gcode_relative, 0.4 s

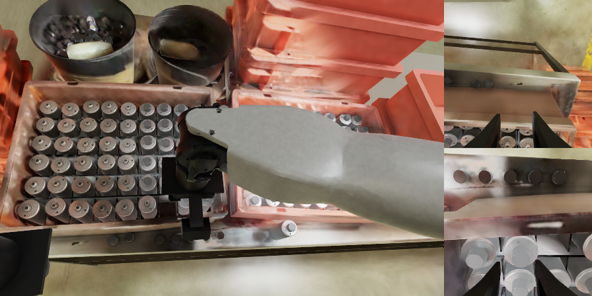R 529 88 103, -6 0 -100, 6 100 0, 33. L 418 312 186, -5 -1 -100, 1 100 -1, 29. Camera 392 141 602, 40 -24 -88, -14 -97 20

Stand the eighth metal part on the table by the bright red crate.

T1 G91 G1 X-2.1 Y1.3 Z-2.5 A0.2 B0.0 C-0.2 S33.6
T2 G91 G1 X0.0 Y0.0 Z0.0 A0.0 B0.0 C0.0 S29.5
